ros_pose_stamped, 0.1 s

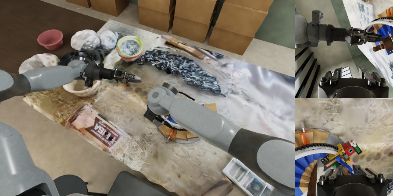R 549 98 178, 41 15 -90, 11 97 21, 28. L 560 211 316, 26 -97 -5, 33 14 -93, 44. Camera 135 -39 949, 47 23 -85, 44 -90 0
right_pose: {position: {x: 0.5487, y: 0.0982, z: 0.1784}, orientation: {x: 0.076, y: 0.972, z: 0.092, w: 0.201}}
right_gripper: {position: 0.0276}
left_pose: {position: {x: 0.5599, y: 0.2105, z: 0.3165}, orientation: {x: 0.038, y: 0.725, z: -0.655, w: 0.211}}
left_gripper: {position: 0.0442}

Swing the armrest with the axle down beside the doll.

right_pose: {position: {x: 0.5497, y: 0.0974, z: 0.1814}, orientation: {x: 0.084, y: 0.972, z: 0.106, w: 0.194}}
right_gripper: {position: 0.0284}
left_pose: {position: {x: 0.5600, y: 0.2108, z: 0.3166}, orientation: {x: 0.037, y: 0.724, z: -0.655, w: 0.211}}
left_gripper: {position: 0.0448}
